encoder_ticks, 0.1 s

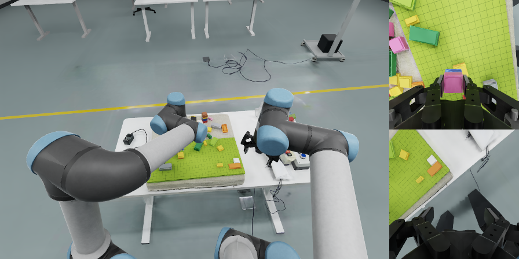R joints -203 -117 115 -88 -89 17, 332 -243 316, 1 1 -100, -65 -76 -1, 85. L joints -211 -72 98 -116 -90 73, 565 63 159, -1 0 -100, -97 25 1, 29. Camera -100 12 946, 69 -2 -72, -6 -100 -3
-265,722,3356,1042,1034,2243,85,-356,1229,3165,734,1022,2878,29

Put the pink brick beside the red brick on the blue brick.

-265,722,3356,1042,1034,2243,85,-425,1166,3248,709,1021,2701,0
